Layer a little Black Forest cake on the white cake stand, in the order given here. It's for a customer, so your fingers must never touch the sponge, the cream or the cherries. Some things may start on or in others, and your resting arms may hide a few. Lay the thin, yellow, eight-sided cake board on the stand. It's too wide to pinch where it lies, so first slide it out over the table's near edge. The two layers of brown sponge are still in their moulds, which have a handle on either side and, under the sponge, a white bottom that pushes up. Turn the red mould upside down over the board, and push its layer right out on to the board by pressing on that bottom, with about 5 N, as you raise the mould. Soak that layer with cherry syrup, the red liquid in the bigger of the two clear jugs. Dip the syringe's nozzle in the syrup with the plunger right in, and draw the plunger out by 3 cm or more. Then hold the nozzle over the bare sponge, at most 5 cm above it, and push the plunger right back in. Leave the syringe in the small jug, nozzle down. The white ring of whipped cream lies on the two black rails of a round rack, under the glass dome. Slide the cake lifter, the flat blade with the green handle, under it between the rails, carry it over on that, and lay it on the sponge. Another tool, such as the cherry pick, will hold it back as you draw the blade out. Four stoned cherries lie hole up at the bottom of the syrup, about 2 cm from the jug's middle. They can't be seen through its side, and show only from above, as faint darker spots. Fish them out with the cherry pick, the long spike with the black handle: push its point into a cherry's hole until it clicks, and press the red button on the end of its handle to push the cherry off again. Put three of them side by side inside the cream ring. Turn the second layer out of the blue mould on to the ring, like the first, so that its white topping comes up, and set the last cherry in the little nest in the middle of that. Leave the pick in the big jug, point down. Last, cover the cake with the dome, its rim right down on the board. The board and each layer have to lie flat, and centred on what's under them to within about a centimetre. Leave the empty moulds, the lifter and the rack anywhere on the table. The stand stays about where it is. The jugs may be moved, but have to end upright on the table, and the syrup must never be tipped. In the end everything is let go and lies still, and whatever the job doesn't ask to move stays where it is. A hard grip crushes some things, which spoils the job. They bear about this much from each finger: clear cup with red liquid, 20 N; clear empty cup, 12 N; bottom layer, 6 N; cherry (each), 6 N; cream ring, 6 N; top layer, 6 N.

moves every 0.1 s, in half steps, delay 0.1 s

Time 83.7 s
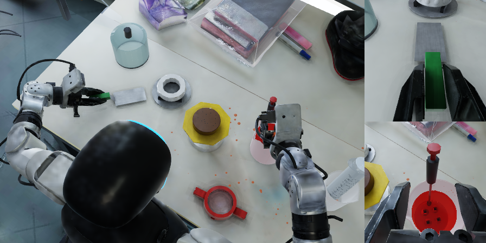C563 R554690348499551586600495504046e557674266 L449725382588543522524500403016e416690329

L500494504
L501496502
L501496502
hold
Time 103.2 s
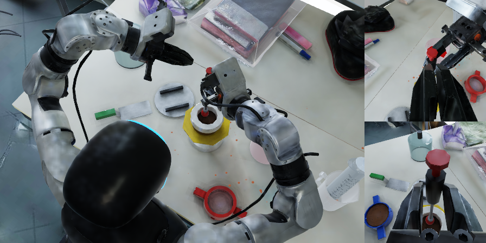C563 R515671361452543577585500553017e554667291 L508654360590544494493501400000e434655350

hold
hold
hold
hold
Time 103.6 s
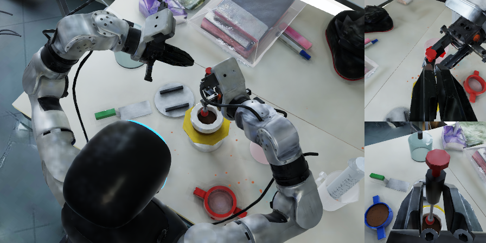C563 R514671361452543577585500553017e554667291 L508655360590544494493500400000e434655350

hold
hold
L521504500
L540510498
L551516496
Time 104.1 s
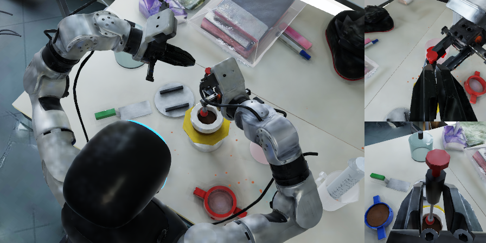C563 R514671361452543577585500553017e554667291 L510655360590544494493501400000e435655350

L551520496
L531520498
L515522498
L504522500
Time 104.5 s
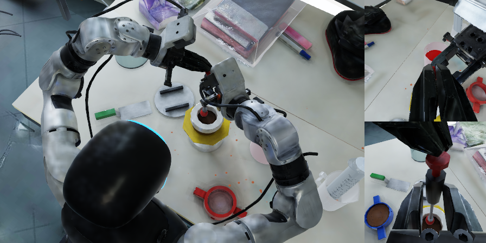C563 R514671361452543577585500553017e554667291 L517659360590544494493500400000e441657352

L503524498
L501514497
L501506497
R500496500 L493482499
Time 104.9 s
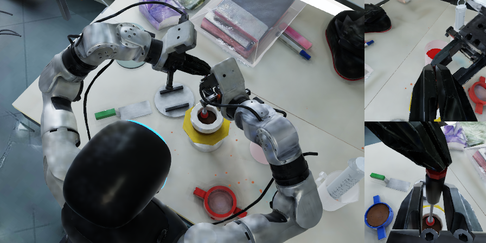C563 R514671361452543576585500553017e554667291 L518662360590543494493500400000e440659352

R500494500 L487462501
R500478500 L469452490
R502466499 L454456480
R520470491498506501490 L454470471
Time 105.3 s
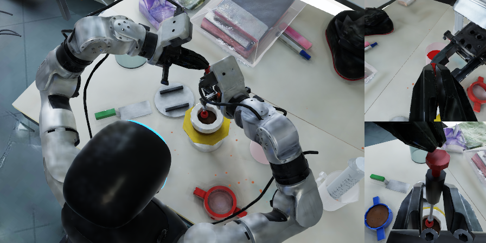C563 R514668361452542577585499553017e554665291 L514656359590544495494501400000e439656352

R540478486498514501490 L462482469
R579492474498528501490 L478494478
R605504461497538502490 L489500488e482494492
R623510453498546501490 L497502495e488494495
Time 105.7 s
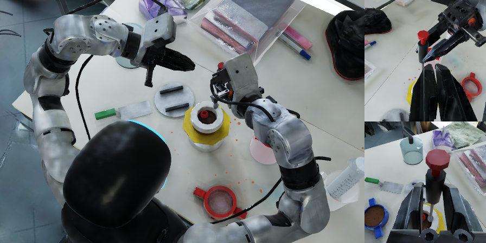C563 R524665358461542582590499543017e556663287 L508652356590543494493501400000e435654350

R616506453501542502490 L501504497
R619504454501544502490 L502504496
R620502455503544501490
R583526464503532501490
